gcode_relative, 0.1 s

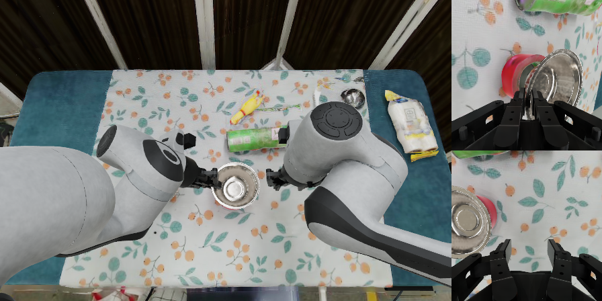R 415 -156 160, 0 1 -100, 5 -100 -1, 48. L 425 32 95, 2 -59 -81, 5 -80 59, 9. Camera 199 -12 850, 40 2 -92, 6 -100 0

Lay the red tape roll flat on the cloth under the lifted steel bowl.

T1 G91 G1 X0.0 Y0.0 Z0.0 A0.0 B0.0 C0.0 S47.6
T2 G91 G1 X-0.7 Y-0.6 Z-4.6 A0.0 B0.0 C0.0 S0.0
